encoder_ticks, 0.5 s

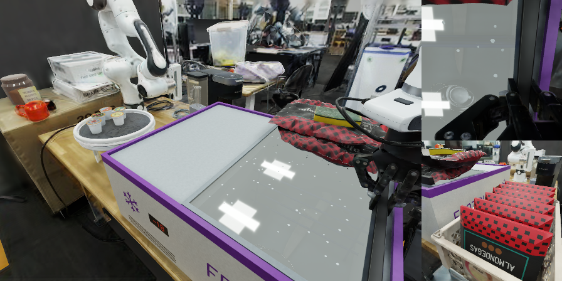R joints 37 -29 2 -161 2 133 -67, 272 222 259, 0 0 -100, -97 -23 0, 18. Camera 258 629 553, 68 -53 -50, -62 -78 -1
2469,1723,2072,219,2070,3558,1287,18

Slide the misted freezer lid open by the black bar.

2438,1928,2034,406,2047,3576,1237,0
